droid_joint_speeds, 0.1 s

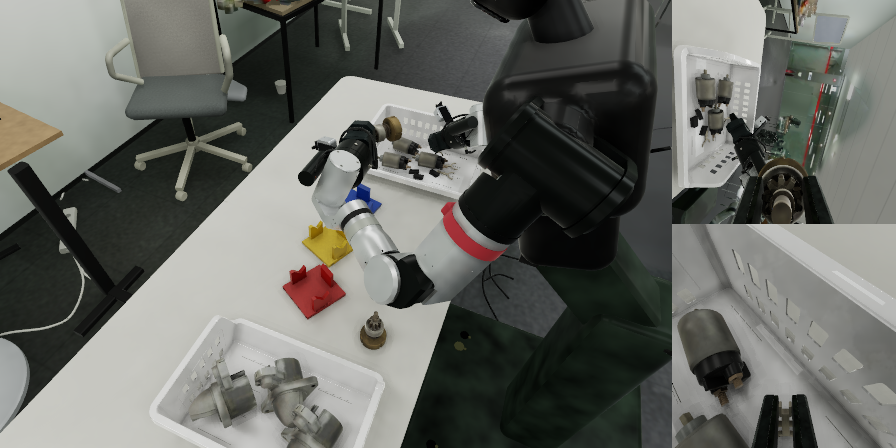R joints 6 -34 1 -88 16 32 -17, 263 -508 56, 56 -44 -71, -62 -78 0, 8. L joints -41 20 -28 -89 95 47 63, 355 -113 305, 11 -98 -17, 19 -15 97, 28. Camera 41 691 913, 31 -61 -73, -89 -45 0

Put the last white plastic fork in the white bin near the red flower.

[0.00, 0.00, 0.00, 0.00, 0.00, 0.00, 0.00, 1.00, -0.03, 0.24, -0.59, -0.15, -0.60, -0.19, 0.70, 1.00]
